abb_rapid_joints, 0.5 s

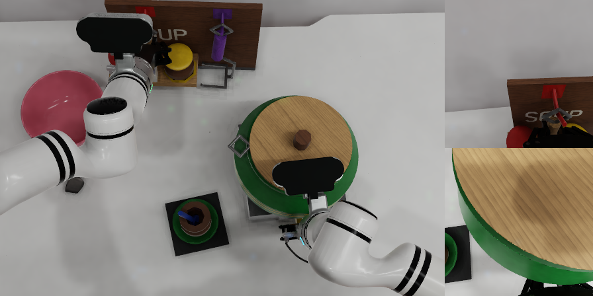R joints 26 110 -134 -97 -158 -85 236, 278 -131 37, 21 1 -98, 8 -100 0, 23. L joints -66 -97 156 59 155 41 -267, 581 118 151, 73 -6 -68, -7 -100 0, 16. Camera 99 11 1040, 31 -1 -95, -4 -100 0
T_ROB_R: MoveAbsJ [25.5,110.0,-133.7,-97.0,-157.6,-84.8,235.7], vmax, fine, tool0;
T_ROB_R: g_MoveTo 22.9;
T_ROB_L: MoveAbsJ [-65.9,-97.3,155.8,59.4,155.4,41.1,-266.6], vmax, fine, tool0;
T_ROB_L: g_MoveTo 15.9;

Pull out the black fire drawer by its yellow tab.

T_ROB_R: MoveAbsJ [26.6,109.1,-135.9,-94.1,-156.4,-81.0,236.8], vmax, fine, tool0;
T_ROB_R: g_MoveTo 17.2;
T_ROB_L: g_MoveTo 0.0;
